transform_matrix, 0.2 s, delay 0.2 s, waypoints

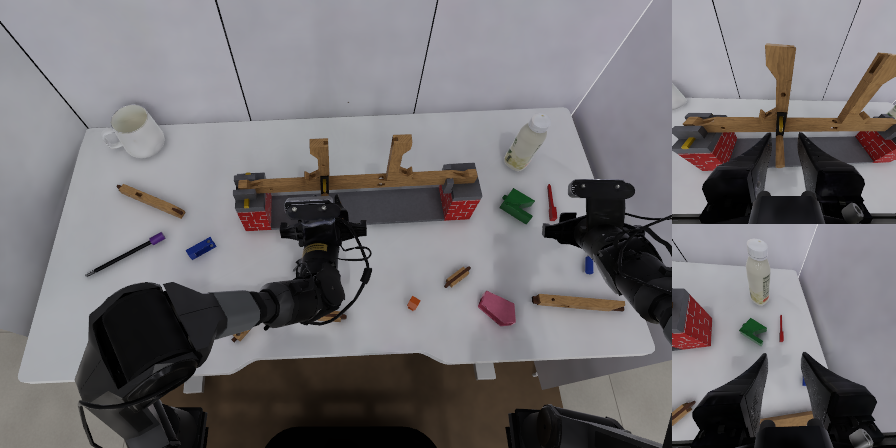R 344 -392 149, 66 -21 -72, -11 -98 19, 41. L 371 57 159, 93 -3 -38, 0 -100 7, 33. Camera -5 23 834, 44 2 -90, 1 -100 -2
right matrix: 0.742 -0.112 0.661 0.344 0.044 -0.976 -0.214 -0.392 0.669 0.188 -0.719 0.149; gripper: 0.041
left matrix: 0.378 -0.001 0.926 0.371 0.066 -0.997 -0.028 0.057 0.924 0.071 -0.377 0.159; gripper: 0.033

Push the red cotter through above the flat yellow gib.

right matrix: 0.741 -0.122 0.660 0.376 -0.034 -0.989 -0.145 -0.414 0.670 0.085 -0.737 0.103
left matrix: 0.397 -0.185 0.899 0.377 0.147 -0.954 -0.261 0.046 0.906 0.236 -0.352 0.212; gripper: 0.060
